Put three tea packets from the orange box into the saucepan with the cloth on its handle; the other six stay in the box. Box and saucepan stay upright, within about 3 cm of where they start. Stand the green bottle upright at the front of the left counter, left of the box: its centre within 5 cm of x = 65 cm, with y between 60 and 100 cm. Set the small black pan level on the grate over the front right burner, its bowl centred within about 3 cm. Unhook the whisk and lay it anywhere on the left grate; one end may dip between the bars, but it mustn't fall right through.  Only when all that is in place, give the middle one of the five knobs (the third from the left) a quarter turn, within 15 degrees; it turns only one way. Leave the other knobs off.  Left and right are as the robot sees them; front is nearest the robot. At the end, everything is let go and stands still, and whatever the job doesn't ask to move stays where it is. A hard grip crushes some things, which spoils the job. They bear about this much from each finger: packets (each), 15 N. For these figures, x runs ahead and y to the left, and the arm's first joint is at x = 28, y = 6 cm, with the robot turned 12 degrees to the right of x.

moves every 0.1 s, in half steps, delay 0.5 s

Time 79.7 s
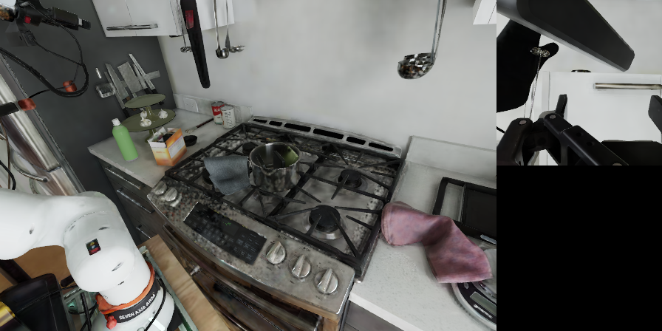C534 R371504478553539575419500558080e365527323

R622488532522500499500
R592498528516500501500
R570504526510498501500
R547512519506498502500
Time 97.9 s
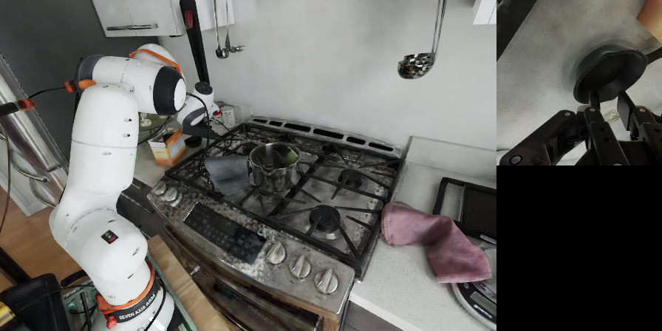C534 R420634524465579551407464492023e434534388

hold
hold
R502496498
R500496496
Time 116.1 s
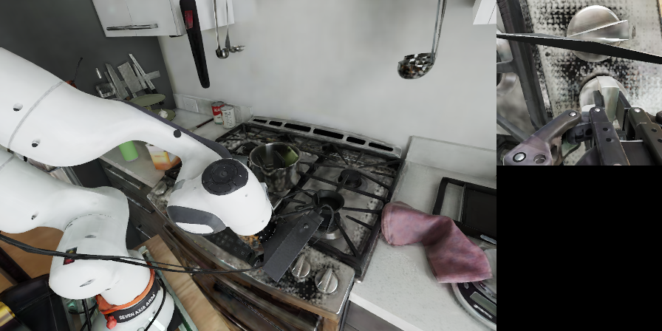C534 R503639349521594527434534433016e391514325

R486502503
R486502503
R486502503
R486502503
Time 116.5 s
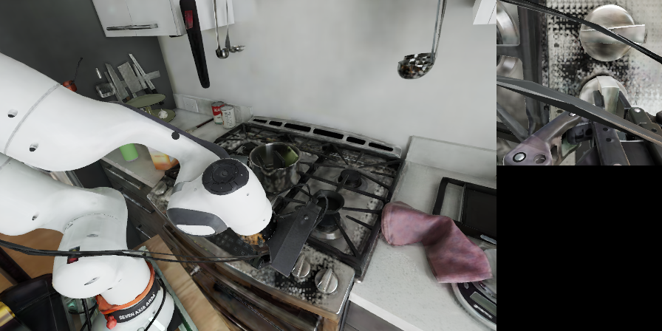C534 R504638349521594527443534425016e391514323

R486502503
R486502503
R486502503
R486504503502502502520
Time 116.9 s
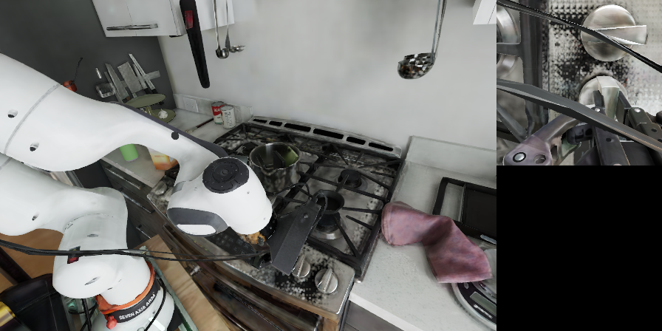C534 R504638349521594526445533423016e391514323

R486504503502502502520
R486504503502502502519
R494498502502502500512
R500500500500500500500
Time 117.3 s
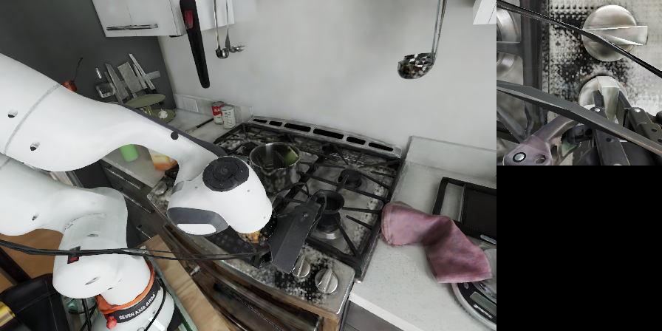C534 R504638349521594525446533423016e391515323

R500500500
hold
hold
hold
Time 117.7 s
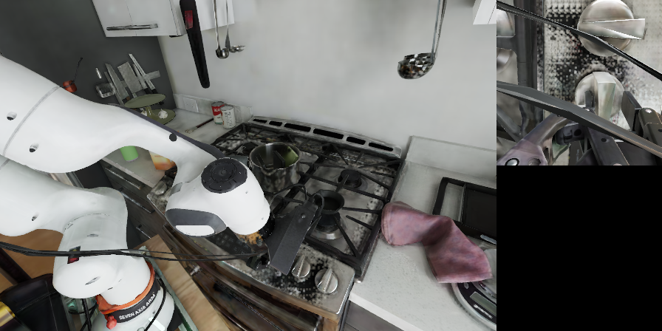C534 R502640349520595525446532422034e391515322

R502486496
R497472492
R495444488
R493416480e411534482
R497402478e404540478
R499396478
R501414480
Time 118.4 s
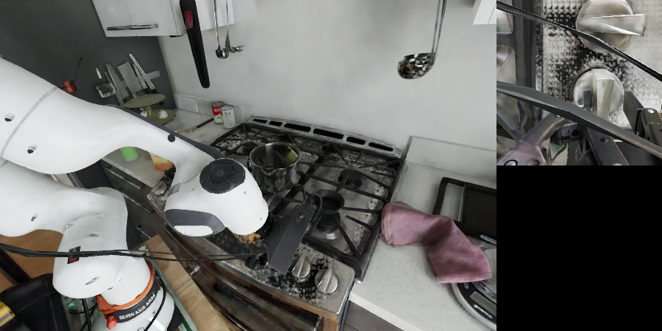C534 R501640350520595525446532422035e389515322

R501432482
R503454484
R507470486
R509480487
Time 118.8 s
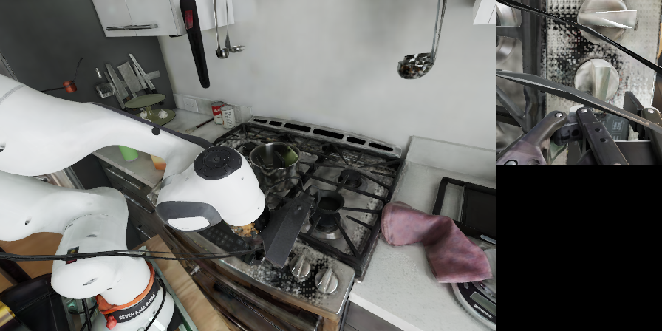C534 R499632349519595525447531421035e381518320

R509484487
R509486487
R511486487
R509486487
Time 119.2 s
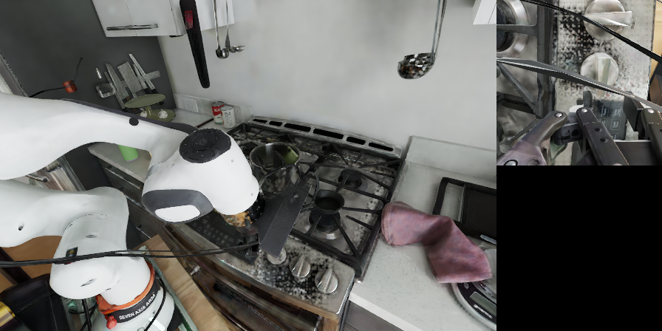C534 R498624348520594526447533422035e373523318

R507490492
R506496496
hold
R502504502
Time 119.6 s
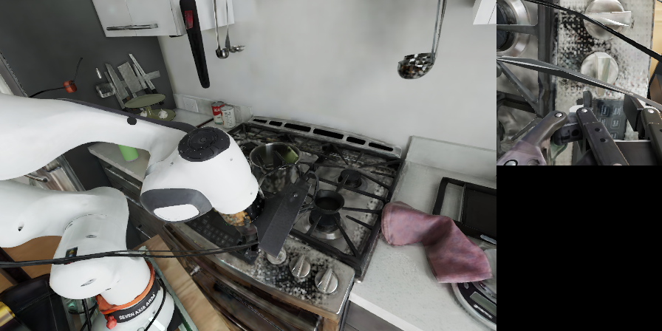C534 R498623347520594526447533422035e372523318

R500504500
hold
hold
hold
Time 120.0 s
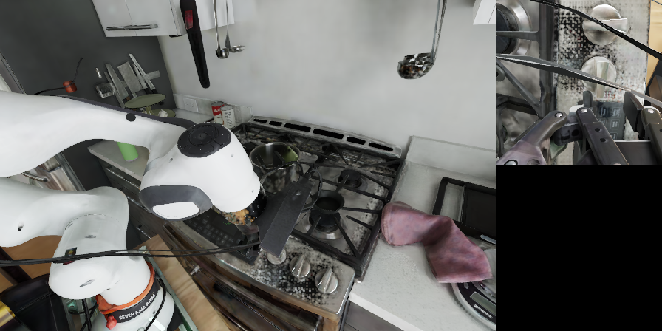C534 R499621346521594526446533422035e372523319

hold
hold
hold
hold
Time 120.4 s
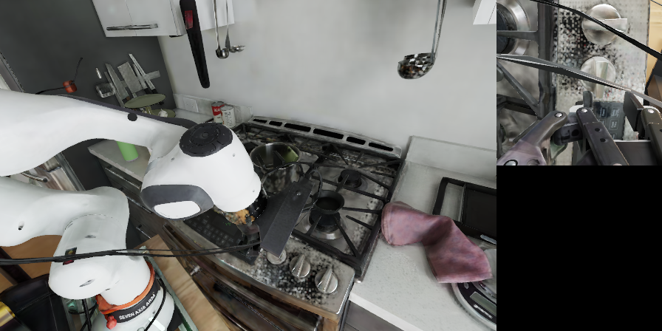C534 R499622346520595525446532422035e373522319

hold
hold
hold
hold
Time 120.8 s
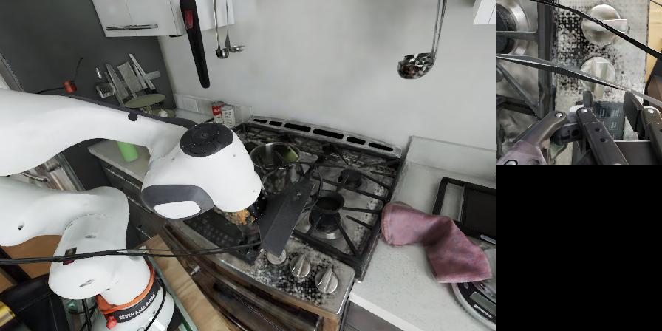C534 R499622346520595525446532422035e373522319

hold
hold
hold
hold
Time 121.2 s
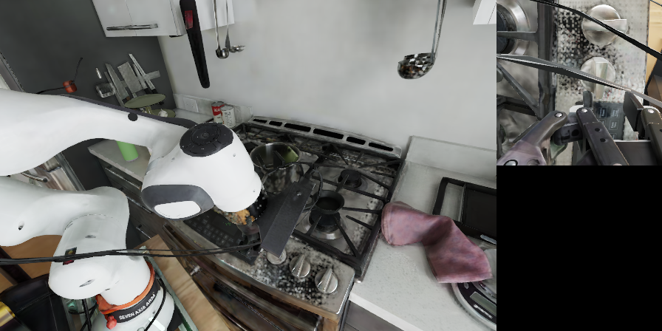C534 R499622346520595525446532422035e373522319

done
